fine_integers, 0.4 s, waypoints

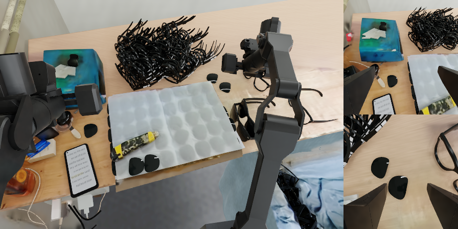R 548 -336 85, 46 12 -88, -13 -97 -20, 55. L 353 188 282, 78 -2 -63, -1 -100 2, 86. Camera 20 -23 676, 53 -6 -84, -12 -99 -1
54807,-33603,8521,-28841,2605,-6891,5463,35292,18757,28160,28151,35,13479,8600

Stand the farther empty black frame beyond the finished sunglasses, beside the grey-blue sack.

55146,-42559,8255,-29122,-3979,-10943,5600,35294,18759,28171,28147,43,13484,8600
